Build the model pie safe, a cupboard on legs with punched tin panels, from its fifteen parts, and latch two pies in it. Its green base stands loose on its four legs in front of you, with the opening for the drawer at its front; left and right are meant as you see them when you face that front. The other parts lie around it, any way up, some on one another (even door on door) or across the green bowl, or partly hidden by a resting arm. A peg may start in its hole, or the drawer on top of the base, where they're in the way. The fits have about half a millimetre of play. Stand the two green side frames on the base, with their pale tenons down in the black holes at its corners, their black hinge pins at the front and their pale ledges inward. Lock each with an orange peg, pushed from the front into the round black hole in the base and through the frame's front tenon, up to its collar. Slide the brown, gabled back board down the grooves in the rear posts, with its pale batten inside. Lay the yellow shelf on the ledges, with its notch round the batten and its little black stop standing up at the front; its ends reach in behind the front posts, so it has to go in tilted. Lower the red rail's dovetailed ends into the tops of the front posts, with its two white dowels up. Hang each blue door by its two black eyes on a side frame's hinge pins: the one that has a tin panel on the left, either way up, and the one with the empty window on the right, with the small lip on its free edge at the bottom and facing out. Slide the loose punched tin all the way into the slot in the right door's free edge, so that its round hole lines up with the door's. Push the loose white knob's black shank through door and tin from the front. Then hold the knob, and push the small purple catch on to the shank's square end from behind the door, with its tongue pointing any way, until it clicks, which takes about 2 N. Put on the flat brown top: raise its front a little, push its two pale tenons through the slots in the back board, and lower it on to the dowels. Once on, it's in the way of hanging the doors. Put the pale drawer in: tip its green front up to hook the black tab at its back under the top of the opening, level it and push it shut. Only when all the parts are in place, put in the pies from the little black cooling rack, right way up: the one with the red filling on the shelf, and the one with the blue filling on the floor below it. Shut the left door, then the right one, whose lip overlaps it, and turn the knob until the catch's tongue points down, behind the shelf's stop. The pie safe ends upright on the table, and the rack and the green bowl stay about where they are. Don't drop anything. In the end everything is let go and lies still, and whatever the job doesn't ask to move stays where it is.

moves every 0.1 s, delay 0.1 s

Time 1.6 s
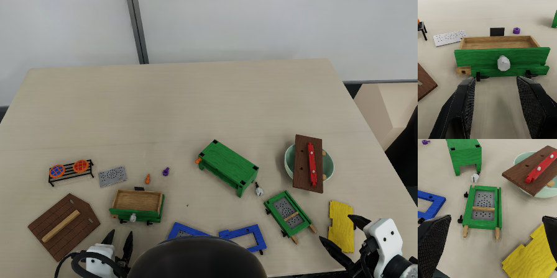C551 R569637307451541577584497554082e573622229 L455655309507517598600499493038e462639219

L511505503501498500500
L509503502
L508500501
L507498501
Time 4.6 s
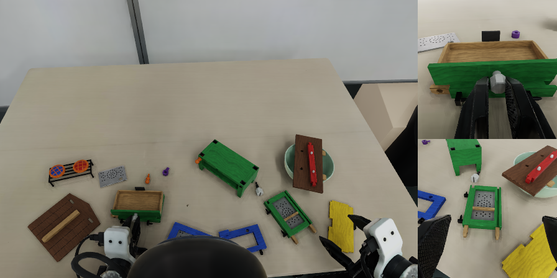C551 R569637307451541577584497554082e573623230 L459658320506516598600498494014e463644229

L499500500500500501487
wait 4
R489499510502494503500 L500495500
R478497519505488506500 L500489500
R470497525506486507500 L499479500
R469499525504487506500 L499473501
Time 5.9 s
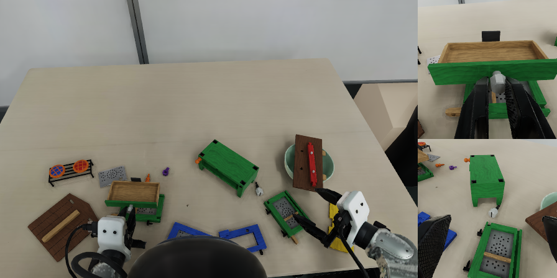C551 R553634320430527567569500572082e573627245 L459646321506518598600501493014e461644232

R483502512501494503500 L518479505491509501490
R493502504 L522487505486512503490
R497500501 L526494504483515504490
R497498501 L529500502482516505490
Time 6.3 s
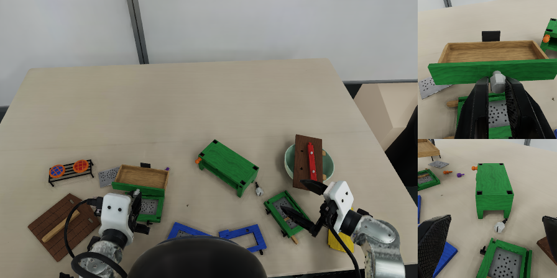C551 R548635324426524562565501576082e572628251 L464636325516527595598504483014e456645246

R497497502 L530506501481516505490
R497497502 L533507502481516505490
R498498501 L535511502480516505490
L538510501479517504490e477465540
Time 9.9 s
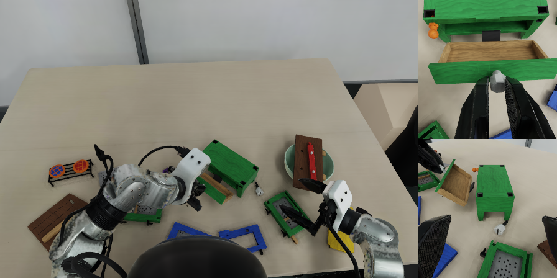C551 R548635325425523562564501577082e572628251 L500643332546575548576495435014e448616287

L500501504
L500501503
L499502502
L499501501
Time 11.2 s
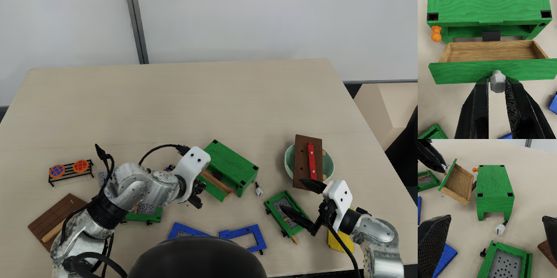C551 R548635325425523562564501577082e572628251 L500643334546574549576495435014e449616287

L503499505501499500490
L504499505
L504498506
L503497506
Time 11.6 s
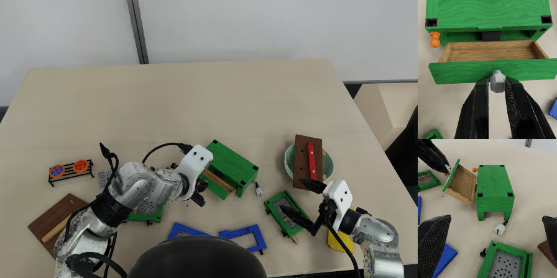C551 R548635325425523562564501577082e572628251 L501643335546574549576496436014e450615288

L503498505
L504499505
L504499506e502492504
L504499506e502492503
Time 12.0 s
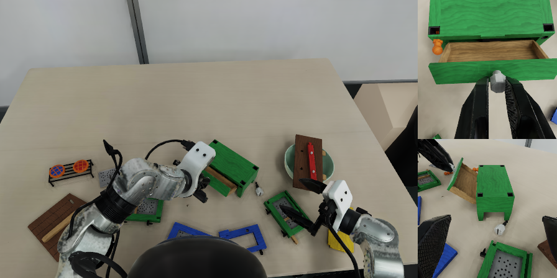C551 R548635325425523562564501577082e572628251 L503642337545574550577496436014e452614289

L504500504
L502500502
hold
hold
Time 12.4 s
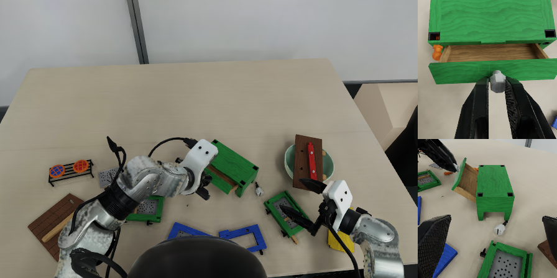C551 R548635325425523562564501577082e572628251 L504643338545574550577497436014e452613290

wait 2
L500501500503500497490
L499504499506500495490
L499503499506501496490
L500502499507501495490
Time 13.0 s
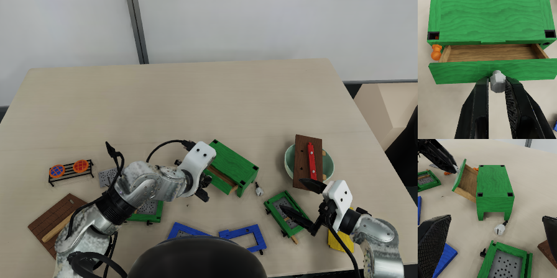C551 R548635325425523562564501577082e572628251 L503643338547571552577496436014e450615288

L500504499508501494490
L499505499509501492490
L499504499510501493490
L500505499510501493490
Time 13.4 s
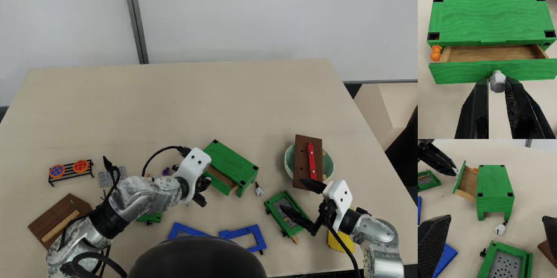C551 R548635325425523562564501577082e572628251 L503645338553562558576496435014e446619284

L501505500510501493490
L501505500510501492490
L501506500510500492490
L501506500510500493490
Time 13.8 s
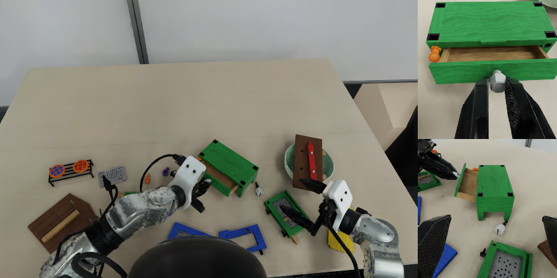C551 R548635325425523562564501577082e572628251 L503647338558549565576496435014e444624279

L501506500510501493490
L502506501510501493490
L502507501510501493490
L502505501507500495490
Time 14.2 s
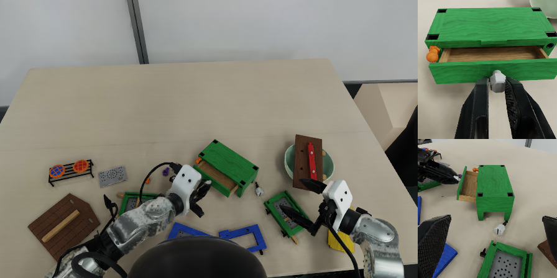C551 R548635325425523562564501577082e572628251 L504649339562536570575497434014e443629274

L502505501507500495490
L502506501507500494490
L501505500506501496490
L502504501505501497490
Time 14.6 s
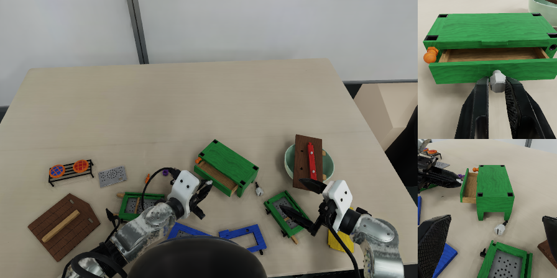C551 R548635325425523562564501577082e572628251 L504651340564526572575497434014e445632272

L503505502505500497490
L504506503503500497490
L505504503
L504504503
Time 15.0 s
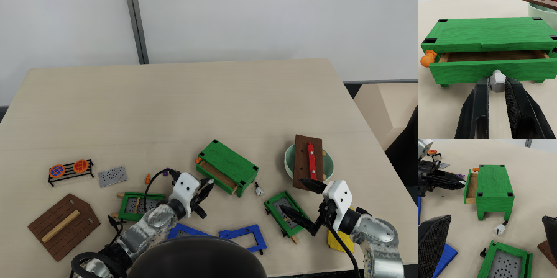C551 R548635325425523562564501577082e572628251 L505652341565520573575498434014e447634272

L505502503
L505502504501500500490
L505502503
L505502504
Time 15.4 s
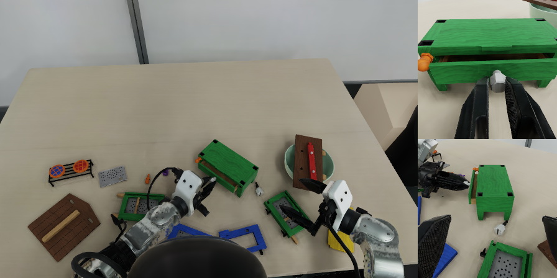C551 R548635325425523562564501577082e572628251 L507652343565519574575498434014e450634273

L506502504501501500490
L505502503
L505502503
L506502504501501500490
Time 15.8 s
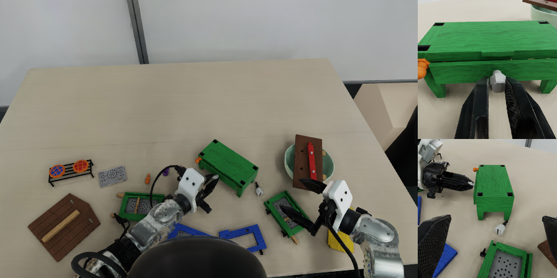C551 R548635325425523562564501577082e572628251 L508652345565518574575498434014e452634274

L506502503
L504502501
L503501499
L502501498
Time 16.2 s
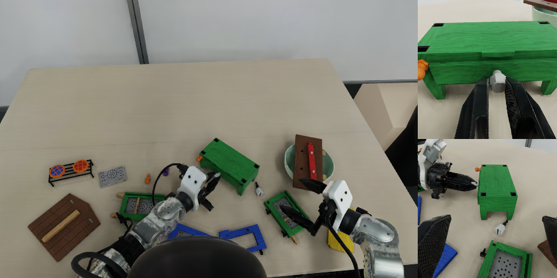C551 R548635325425523562564501577082e572628251 L509653347565517574575498434014e454634276

L502501498
L502501498
L502501498
L502501498
L502501498
L502501498
L502501498
L502500499
L501501499
hold
L501501500500500499490
L501500501
L501501503
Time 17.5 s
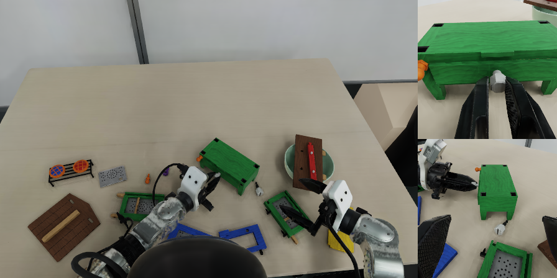C551 R548635325425523562564501577082e572628251 L510653347565517574575499434014e454634276

L503500504
L502500504
L501500502
hold
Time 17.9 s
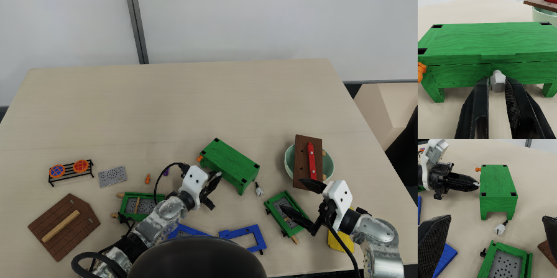C551 R548635325425523562564501577082e572628251 L510653347565517574575499434014e455634276

hold
L500500501500500500516
L500500501500500500516
L499500502501499500513
L498499502
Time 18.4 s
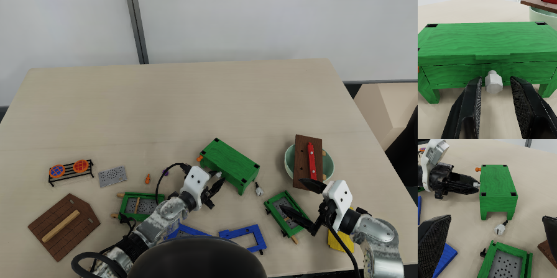C551 R548635325425523562564501577082e572628251 L511653347566517573574498433027e456634276

L498498502
L498499501
L499499501
L494498495
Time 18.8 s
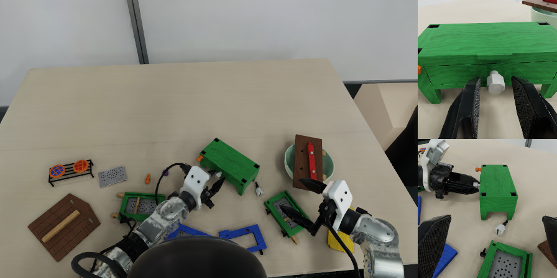C551 R548635325425523562564501577082e572628251 L511653347566516574575498434028e455634276

L489498488499500500500
L486497482498502501509
L487496481498502502509
L488497483496505506515
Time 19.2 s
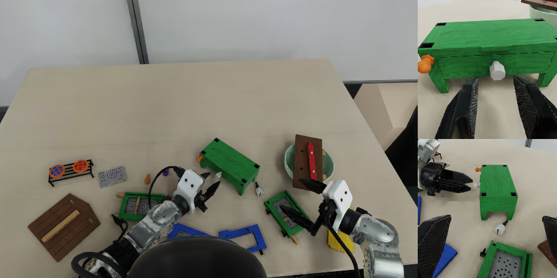C551 R548635325425523562564501577082e572628251 L507652344566518573574501433034e450634274

L489498485494507509511
L487501487492510513515
L487500487492511515510
L484501487491511516514
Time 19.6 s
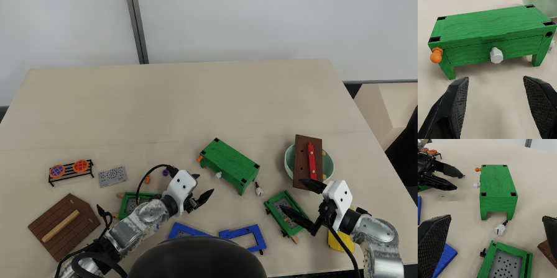C551 R548635325425523562564501577082e572628251 L501651339568530566568507427052e442629273

L483502487491511517510
L482502488491511517515
L481503489490511517511
L480504490490511517515
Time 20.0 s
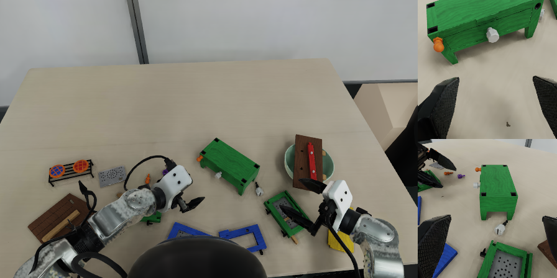C551 R548635325425523562564501577082e572628251 L496650335568550553554514417070e436620276

L479504491490510517510
L477504492491510517506
L475505494492509518500
L475505495492509519500
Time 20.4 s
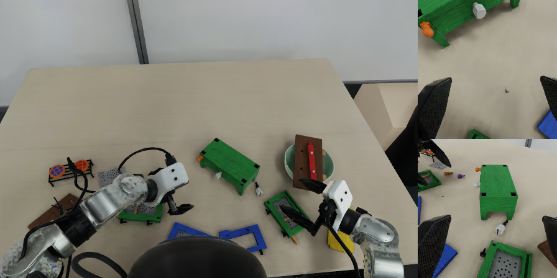C551 R548635325425523562564501577082e572628251 L490649332563568537538514409081e435612279

L474505495492509519500
L473505495492509519500
L473505496492509519500
L474505497493509519500
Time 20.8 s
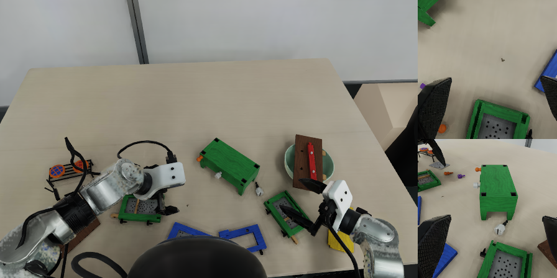C551 R548635325425523562564501577082e572628251 L483650329551583522521512403081e436605282

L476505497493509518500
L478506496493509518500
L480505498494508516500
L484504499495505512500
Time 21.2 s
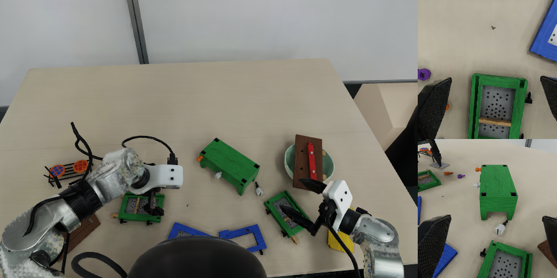C551 R548635325425523562564501577082e572628251 L476651327534594508505507400081e439601285

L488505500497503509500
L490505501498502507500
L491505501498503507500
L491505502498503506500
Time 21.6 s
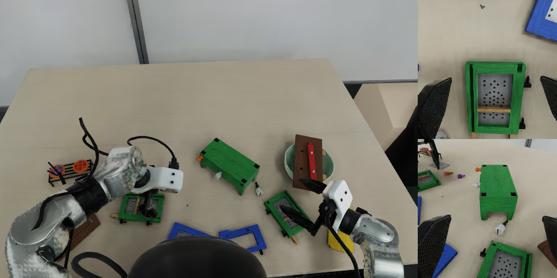C551 R548635325425523562564501577082e572628251 L473654326523597502498502400081e441600287

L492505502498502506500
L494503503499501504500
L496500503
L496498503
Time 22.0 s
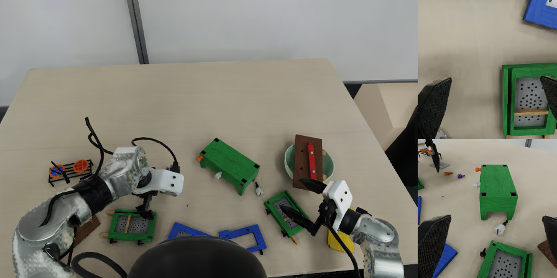C551 R548635325425523562564501577082e572628251 L471656326518598498494499400081e443600288

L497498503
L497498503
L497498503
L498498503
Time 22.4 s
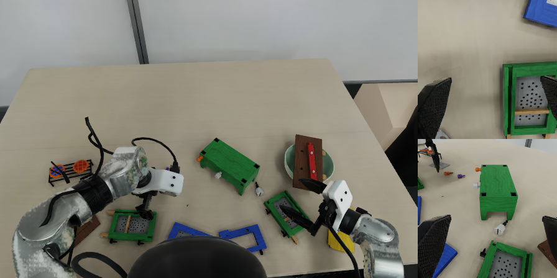C551 R548635325425523562564501577082e572628251 L471656326517598498493499400081e443600288

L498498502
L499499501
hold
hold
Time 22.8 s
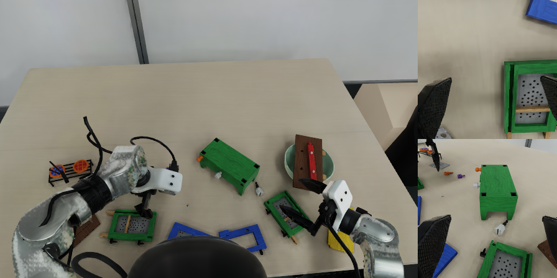C551 R548635325425523562564501577082e572628251 L470655326517599498495499400081e442600287

L488496493500500498500
L475494486500500495500
L478495485499501494500
L485498483498502492500
L485498484497502491500
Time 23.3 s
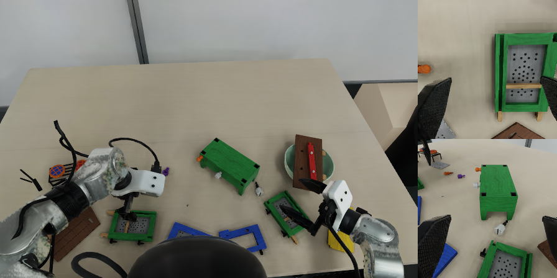C551 R548635325425523562564501577082e572628251 L462653323520598500496501400081e435598282

L483498485497500491500
L491499489498501492500
L493503491499501494500
L494506491499501495500
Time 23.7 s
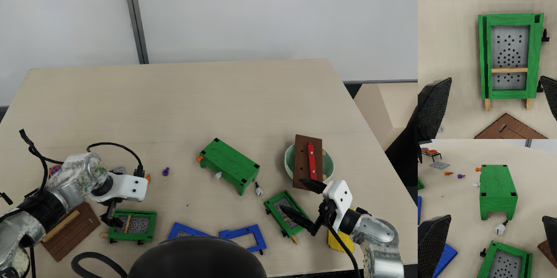C551 R548635325425523562564501577082e572628251 L456652319528596499496500400081e430598276

L494506492499500496500
L495505494499499496500
L496505494499499496500
L496506494499499497500
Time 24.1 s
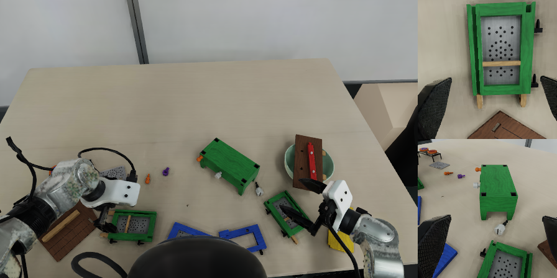C551 R548635325425523562564501577082e572628251 L453654317531595498495500400081e428598274

L496506494499499497500
L496505494498500497500
L498504496498499497500
L500503497
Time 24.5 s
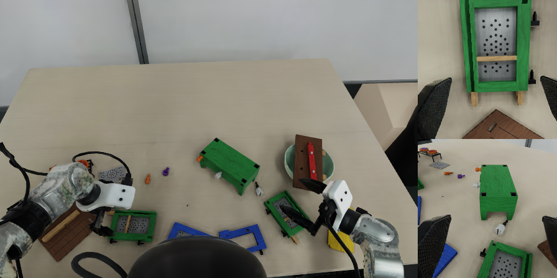C551 R548635325425523562564501577082e572628251 L451655316532595498495500400081e428599273

L501502497
L501502497
L501502497
L501502497
L501502498
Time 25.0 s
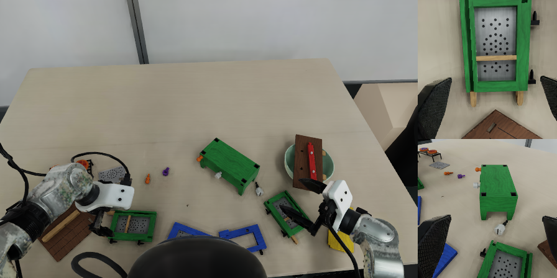C551 R548635325425523562564501577082e572628251 L451655315533594498496499400081e427599273

hold
hold
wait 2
L503507500
L505512500
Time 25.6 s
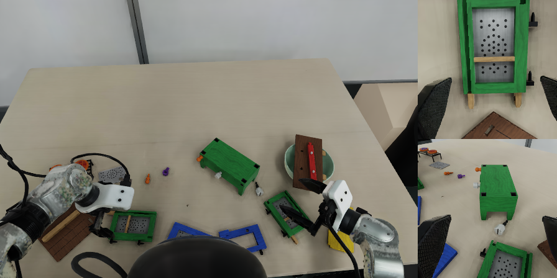C551 R548635325425523562564501577082e572628251 L451656315534594497496498400081e427599273

L506515500
L503511500
L502509500
L502509500
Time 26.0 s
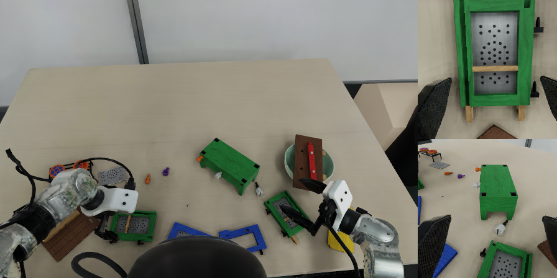C551 R548635325425523562564501577082e572628251 L453660315535594497496498400081e428601273

L502510499
L501510499
L501510500
L502510500
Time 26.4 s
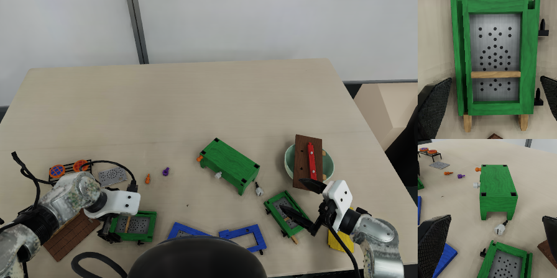C551 R548635325425523562564501577082e572628251 L454662315536593497497498400081e428602274

L501507500
L500504500
L499503499
L499503499501501501460
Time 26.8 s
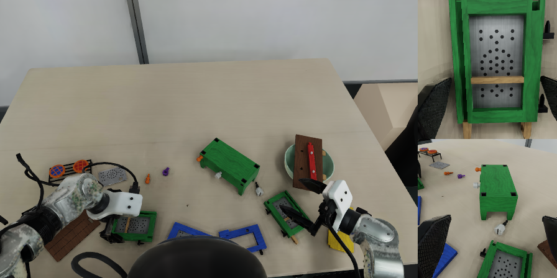C551 R548635325425523562564501577082e572628251 L455664315536593497497498400081e429603274

L499503499501501501460
L499502499500501501460
L499502499500501502460
L498502499500501502460
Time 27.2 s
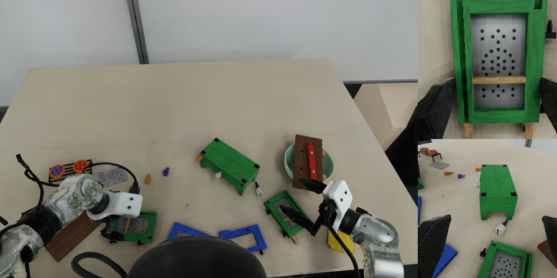C551 R548635325425523562564501577082e572628251 L455664315536593498497499400072e429603274

L498502499
L499502499
L499502499
L499502499
L499502499
L499502499
L499502499
L499502499
R493500495501493503500 L500490499500500499490
R487500491503486507500 L501478499500500497490
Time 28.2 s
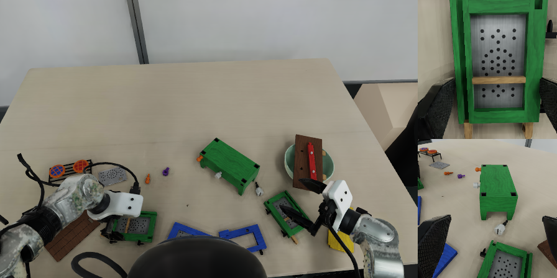C551 R547635324424523561563501578082e572629251 L455664315535594498496500400072e429603274

R478501485503481509500 L509471498500500489490
R473502481503480509500 L520469499500499481490
R467501478503480510500 L528472496501499476490
R464500477504480510500 L531474494500499476490
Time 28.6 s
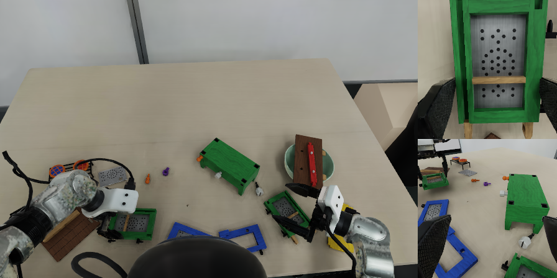C551 R540635319411513544545503589082e570630253 L457657313544590497497499400072e427601272

R476499484503487507500 L524480497501500483490
R476499484503487507500e499501500 L526481498501499483490
R470498481503485508500e498501501 L528482495501499481490
R474499484502487507500 L524483496501499483490
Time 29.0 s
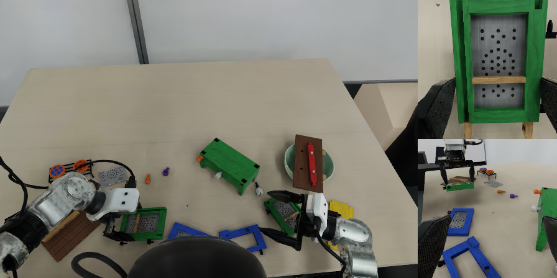C551 R530635313404504528528503596082e567633254 L465652311561579497497498400072e426601270

R472499483502487507500 L526482497502499483490
R468498481503485508500 L529481496501498481490
R473498484502487507500 L525483496501499483490
R471499485502487506500e496501506 L526483496501499483490
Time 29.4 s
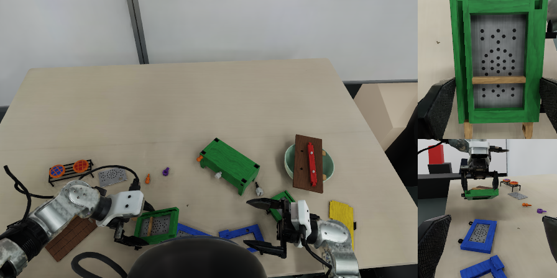C551 R521635307401495512512502599082e565635254 L473649308575567497498498400072e425602268

R466499484502487506500e495502508 L528482495501499482490
R469498486502489507500 L527483495501499483490
R482498492500494505500 L530482495501499481490
R492498496500497502500 L533482494501499479490
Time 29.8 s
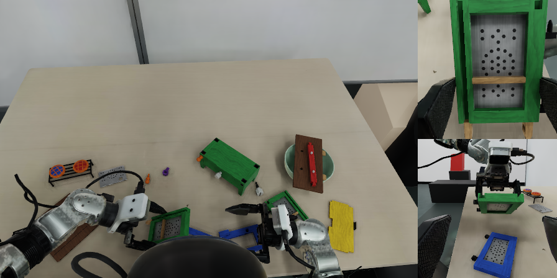C551 R511635302401489498498500600082e563636256 L481646306585553498499499400072e425605267

R497499498 L526484496501499483490
R498498499e507494503 L523483497501499484490e502514498
R498498499e508493503 L522484497501499484490
R498498499 L523484497501499484490
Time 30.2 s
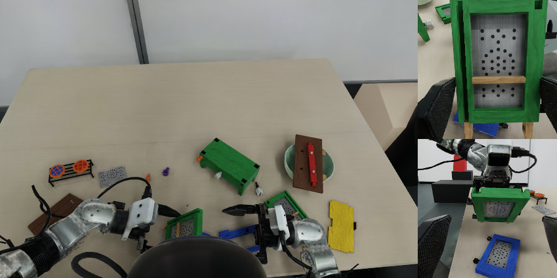C551 R510635302401489497497500600082e563635257 L489644303593537499500498400072e426609267

R498499499 L515485500502499488490
L513487499501499489490
L512488499501499490490
L512488499501499490490
